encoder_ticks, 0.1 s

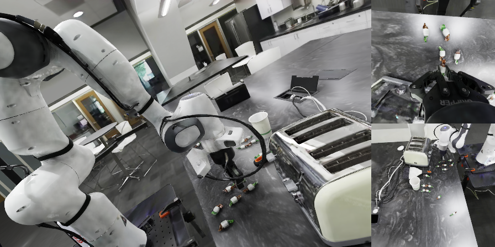R joints -19 15 11 -149 -10 164 4, 429 -45 66, -1 -1 -100, 5 100 -1, 21. Camera 309 -533 512, 13 94 -31, 84 -27 -47
1828,2219,2178,349,1929,3914,2091,21

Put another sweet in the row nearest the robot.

1759,2161,2197,277,1971,3936,1994,0
